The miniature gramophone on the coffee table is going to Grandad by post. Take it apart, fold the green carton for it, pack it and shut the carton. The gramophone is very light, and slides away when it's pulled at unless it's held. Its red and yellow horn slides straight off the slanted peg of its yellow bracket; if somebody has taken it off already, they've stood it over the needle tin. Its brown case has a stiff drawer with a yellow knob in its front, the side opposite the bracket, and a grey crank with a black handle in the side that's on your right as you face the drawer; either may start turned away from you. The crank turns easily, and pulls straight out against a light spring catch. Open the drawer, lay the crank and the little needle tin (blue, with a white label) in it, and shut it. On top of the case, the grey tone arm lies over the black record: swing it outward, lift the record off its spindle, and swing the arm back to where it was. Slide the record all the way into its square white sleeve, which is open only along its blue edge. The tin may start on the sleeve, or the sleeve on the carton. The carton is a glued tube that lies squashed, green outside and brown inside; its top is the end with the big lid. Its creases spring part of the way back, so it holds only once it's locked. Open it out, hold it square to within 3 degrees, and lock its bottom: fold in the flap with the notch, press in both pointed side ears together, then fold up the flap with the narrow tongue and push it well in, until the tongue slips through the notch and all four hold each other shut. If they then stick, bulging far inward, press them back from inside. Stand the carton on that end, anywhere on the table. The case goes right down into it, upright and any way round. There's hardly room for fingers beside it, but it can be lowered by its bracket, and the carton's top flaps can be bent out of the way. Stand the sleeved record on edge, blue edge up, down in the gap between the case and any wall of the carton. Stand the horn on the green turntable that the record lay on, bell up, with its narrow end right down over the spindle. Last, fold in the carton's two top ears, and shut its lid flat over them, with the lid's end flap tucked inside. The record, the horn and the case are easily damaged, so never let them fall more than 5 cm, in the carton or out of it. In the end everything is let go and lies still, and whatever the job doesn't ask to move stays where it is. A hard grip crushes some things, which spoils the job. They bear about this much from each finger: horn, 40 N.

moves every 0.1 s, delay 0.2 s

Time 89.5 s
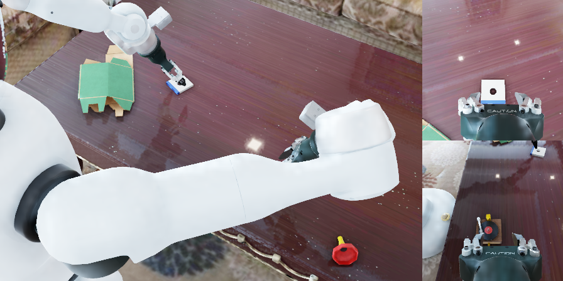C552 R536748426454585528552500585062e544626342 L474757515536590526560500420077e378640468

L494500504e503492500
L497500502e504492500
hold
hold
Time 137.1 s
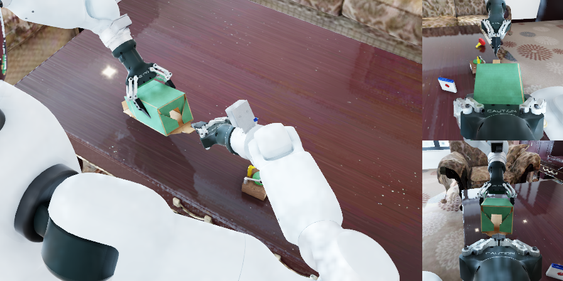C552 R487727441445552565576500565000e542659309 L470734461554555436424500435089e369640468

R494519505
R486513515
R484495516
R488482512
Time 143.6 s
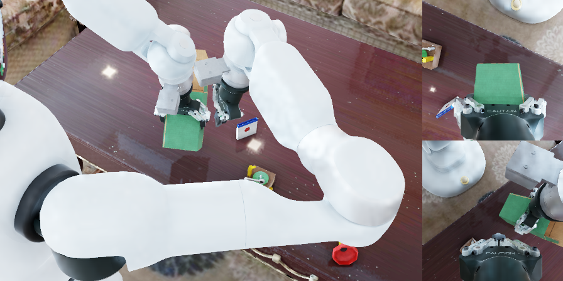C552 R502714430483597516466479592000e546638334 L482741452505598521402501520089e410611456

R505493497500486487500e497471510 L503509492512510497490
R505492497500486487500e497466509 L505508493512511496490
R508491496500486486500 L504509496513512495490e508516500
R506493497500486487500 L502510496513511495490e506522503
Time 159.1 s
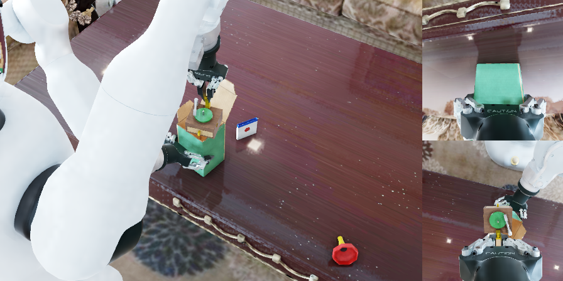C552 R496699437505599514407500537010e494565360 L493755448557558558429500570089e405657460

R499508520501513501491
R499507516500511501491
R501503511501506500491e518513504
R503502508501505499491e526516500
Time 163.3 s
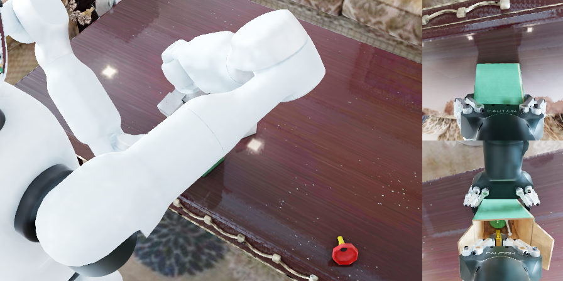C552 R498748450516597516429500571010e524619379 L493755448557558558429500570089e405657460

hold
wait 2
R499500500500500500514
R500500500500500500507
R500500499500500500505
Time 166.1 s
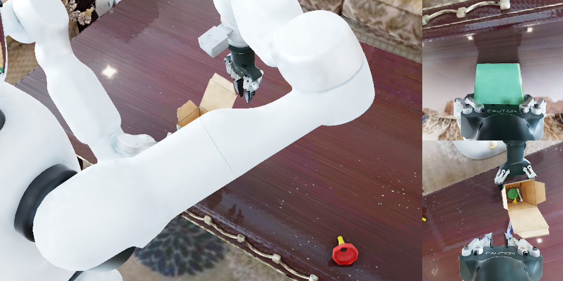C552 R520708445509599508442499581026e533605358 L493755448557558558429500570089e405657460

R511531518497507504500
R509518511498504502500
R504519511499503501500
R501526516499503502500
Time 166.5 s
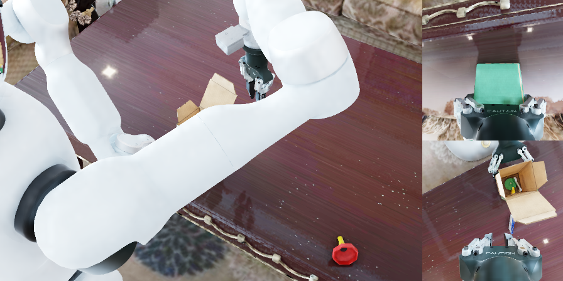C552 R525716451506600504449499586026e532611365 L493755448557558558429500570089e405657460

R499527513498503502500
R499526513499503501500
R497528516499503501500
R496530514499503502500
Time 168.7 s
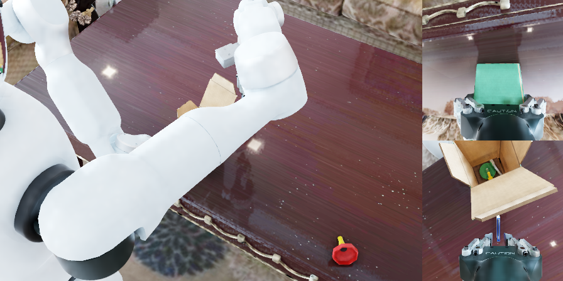C552 R523745467501600500458500591026e521635385 L493755448557558558429500570089e405657460

R500512499
R501508499
R501506499e500510499
R501507500e500512499
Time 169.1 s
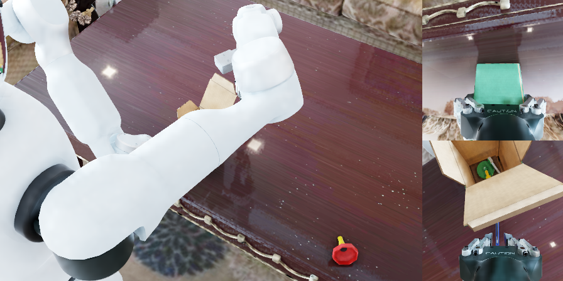C552 R523749467500600500458500591026e520638385 L493755448557558558429500570089e405657460

R499508500
R500508499
R500506500
R500503500500500500494
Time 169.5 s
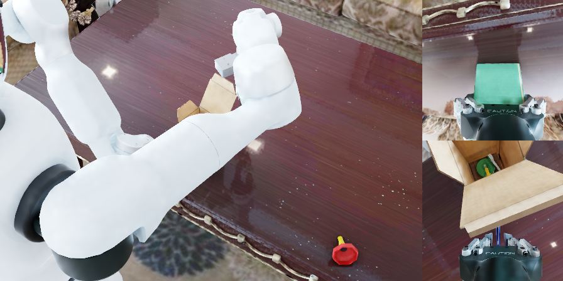C552 R523752467500600500458500591026e520641385 L493755448557558558429500570089e405657460

R500501500500501500494
R500500500500500500488
R500500500500500500488
R500500500500500500490
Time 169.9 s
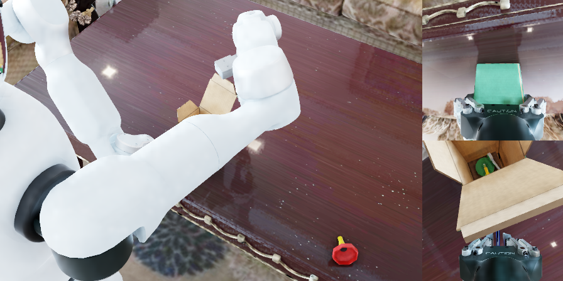C552 R523753467500600500458500591020e520642385 L493755448557558558429500570089e405657460

R500500500500500500493
R500500500500500500495
R500500500500500500495
R500500500500500500495
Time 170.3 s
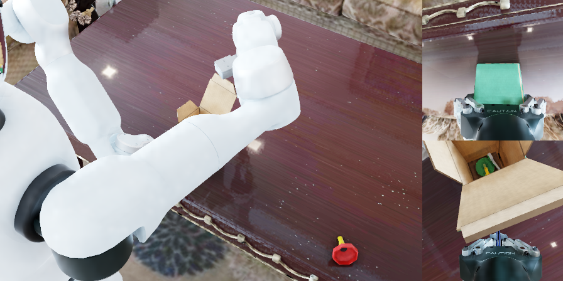C552 R523753467500600500458500591008e520642385 L493755448557558558429500570089e405657460

R500500500500500500495
R500500500500500500504
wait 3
R501484499
R501467498
R503450496501499500500
R502444491501497501500
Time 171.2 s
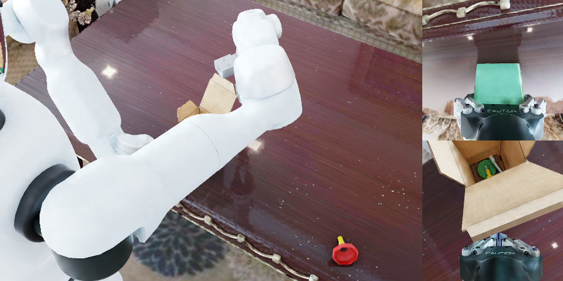C552 R523750466500600499459501591007e521639384 L493755448557558558429500570089e405657460

R502443488501497501500
R502442488501497500500
R501442488501496500500
R501442489502496500500
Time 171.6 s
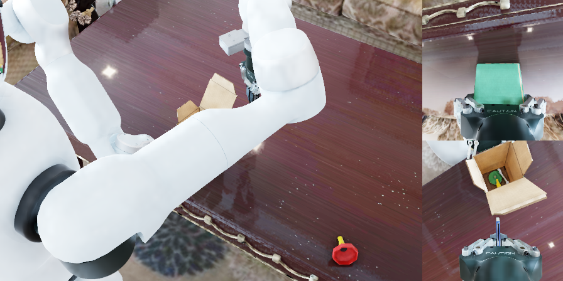C552 R525728462499600500456500590007e527627377 L493755448557558558429500570089e405657460

R501446489502497500500
R500449489501497500500
R498453489501496500500e498466484
R497455490502497501500e496464485
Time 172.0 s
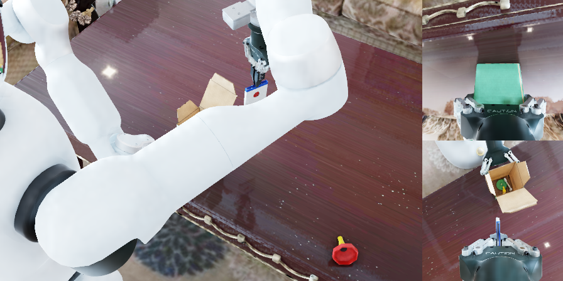C552 R525706457499600501453498588007e531615368 L493755448557558558429500570089e405657460

R497460489501497500500
R495465488501496499500
R491466489501495500500
R490464490502495500500e491470486
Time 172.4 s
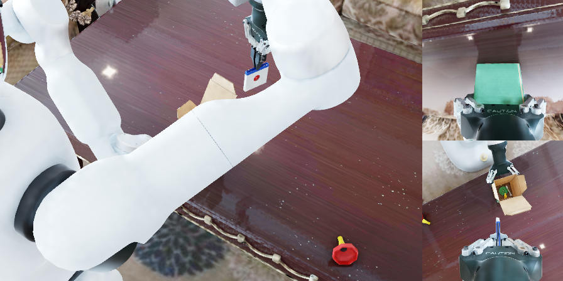C552 R524689452498600503449497586007e530603362 L493755448557558558429500570089e405657460

R482473491502494500500e489468486
R475480489502492500500
R474489489501493501500
R474502494501495500500e493485495
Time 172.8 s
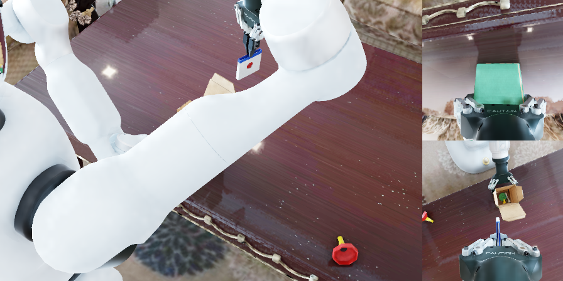C552 R517677449497600505442494581007e527593357 L493755448557558558429500570089e405657460

R471515498502495500500e491487501
R482513496500496500500
R487516497499497500500
R482523501500498500500
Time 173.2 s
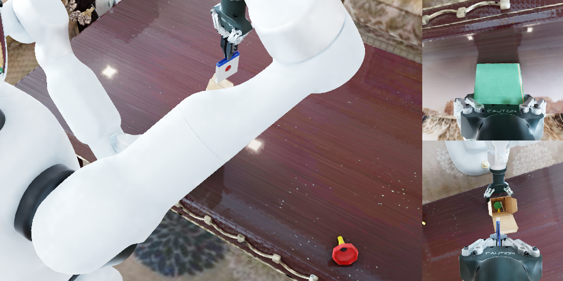C552 R507679447495600507436491577007e525589356 L493755448557558558429500570089e405657460

R479527499500497500500e495501509
R481528499500497500500e496502510
R482529500500497500500
R480530500
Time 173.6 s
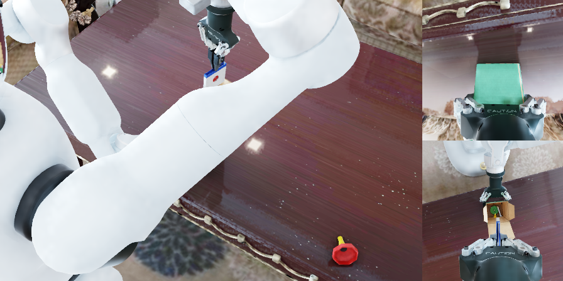C552 R500688448495600508434490575007e524590358 L493755448557558558429500570089e405657460

R486522499
R489517499500498500500
R490516500
R490517499
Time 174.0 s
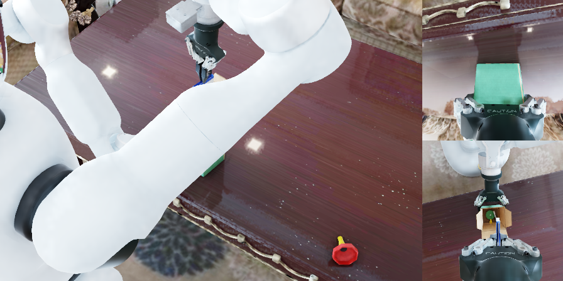C552 R493697449494599508432490573007e524592363 L493755448557558558429500570089e405657460

R492514500499498500500
R494511499
R495508500e503508503
R496507500e504508502
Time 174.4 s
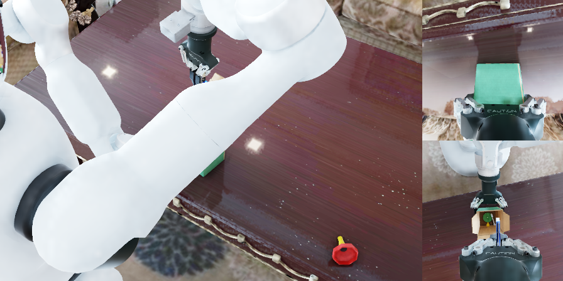C552 R490703450494599508431490571007e523595366 L493755448557558558429500570089e405657460

R494506500
R495506500501499500500
R495506500
R496505499
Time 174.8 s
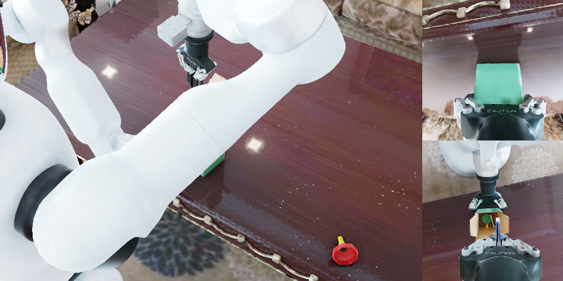C552 R489706450494599508431490571007e524597367 L493755448557558558429500570089e405657460

R498502499
hold
hold
hold
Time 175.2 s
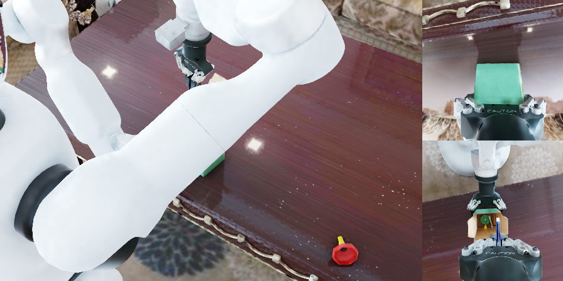C552 R487707450494599509430490571008e524598368 L493755448557558558429500570089e405657460

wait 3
R499513501501500501500
R499526501
R499535497501500502500
R499536498e510524503
R499537498501500502500e510527503
R496537500502500503500
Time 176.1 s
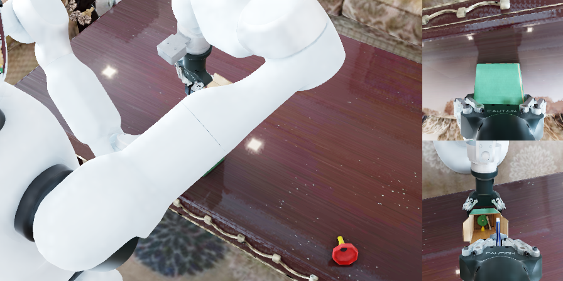C552 R487717451493599512430487570008e526603369 L493755448557558558429500570089e405657460

R498522499
R499523497500501502500
R499528501502501502500
R500523499
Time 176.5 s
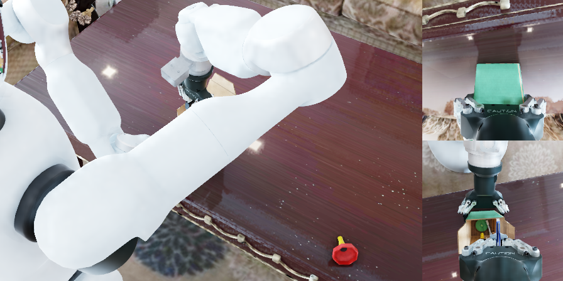C552 R486729451490598514430483570007e528611370 L493755448557558558429500570089e405657460

R500515499
R501514502
R500519499
R500518499e502516503
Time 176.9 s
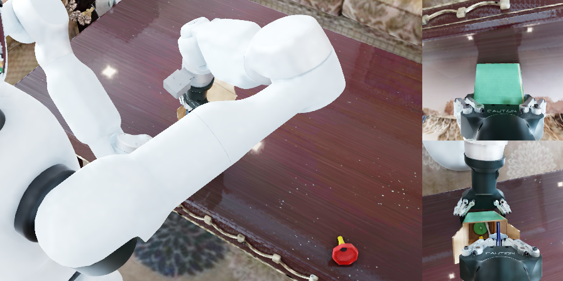C552 R486737451489598516431481570007e529616371 L493755448557558558429500570089e405657460

R501511500e502512501
R500509500
R501509501
R500511500
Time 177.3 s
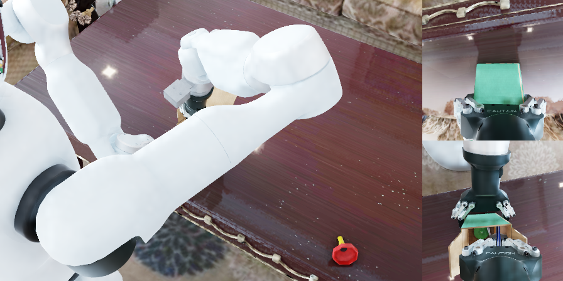C552 R485742450489598515431481570007e529620373 L493755448557558558429500570089e405657460

R501507500
R501506500
R501507501
R501509500
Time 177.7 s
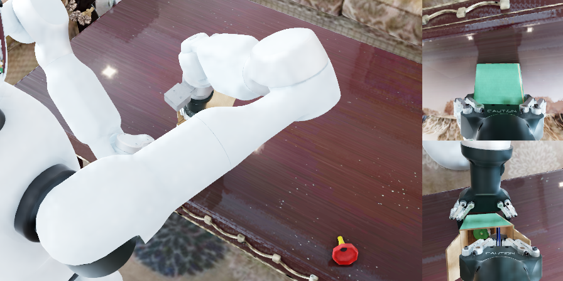C552 R486745451489598516431481570007e529622373 L493755448557558558429500570089e405657460

R501508500
R501506500
R501503500
Re502505499
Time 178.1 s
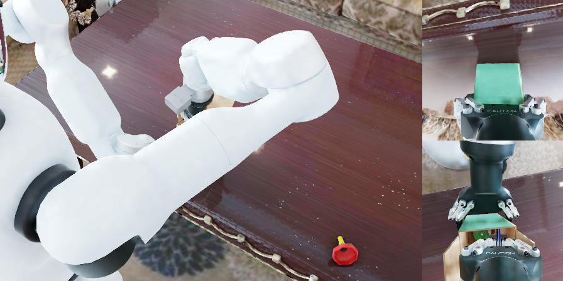C552 R486748451489598516431481570007e529623374 L493755448557558558429500570089e405657460

Re502505499
hold
hold
hold
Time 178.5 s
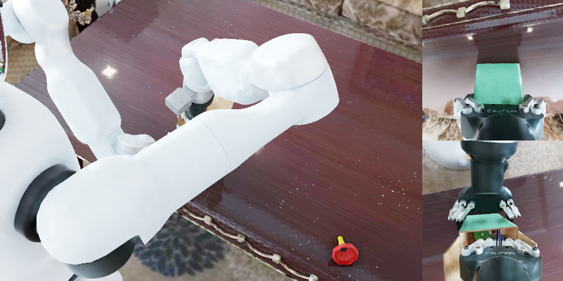C552 R486749451489598515431481570007e529625374 L493755448557558558429500570089e405657460

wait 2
R500500500500500500514
R500500500500500500507
hold
R498500501
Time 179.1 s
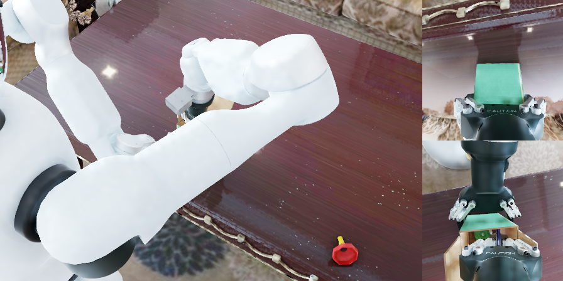C552 R486749451489598515431481570009e529625374 L493755448557558558429500570089e405657460

R498500501
R498500501
R500485498
R502471496
R507454494
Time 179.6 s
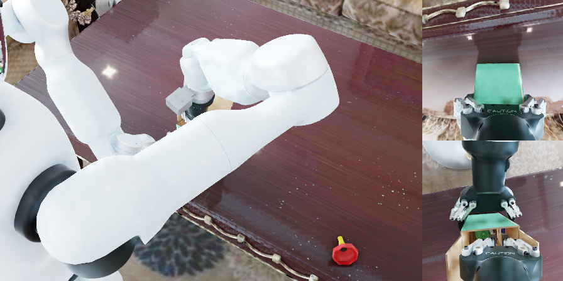C552 R486748451489598515431481570013e530624373 L493755449557558558428500570089e404657460

R509446491
R509443491
R509444490e510481472
R517464484501503503500e517496464
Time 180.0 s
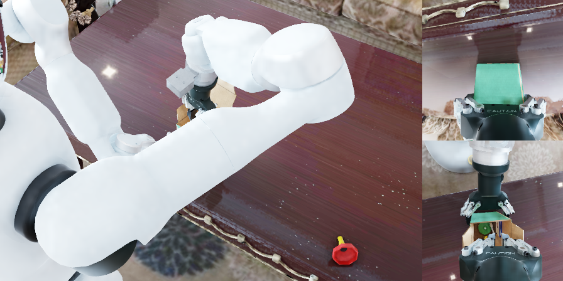C552 R488730448488598515432481570013e533615365 L493755449557558558428500570089e404657460

R523482480502508507500
R521495480500507505500
R520499480500507505500
R524503477501509507500
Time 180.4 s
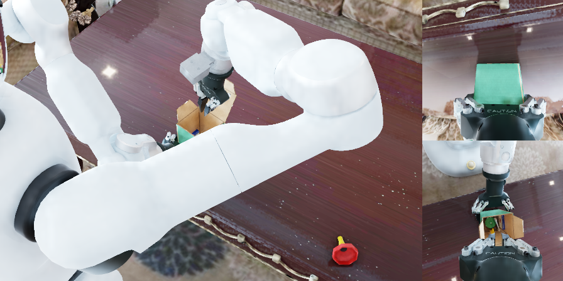C552 R495717443484597518437476574013e538612351 L493755449557558558428500570089e404657460

R530506474501510507500
R527506474501510507500e512518456
R527507474500510508500e510520456
R526506475500510508500
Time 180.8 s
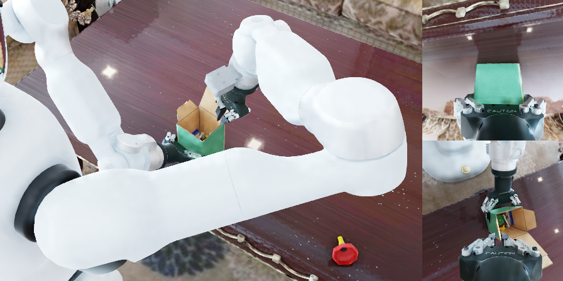C552 R504717435477594524450468581013e543616336 L493755449557558558428500570089e404657460

R527506476501510508500
R528507475502510508500
R528508474501511507500
R527508475500511508500
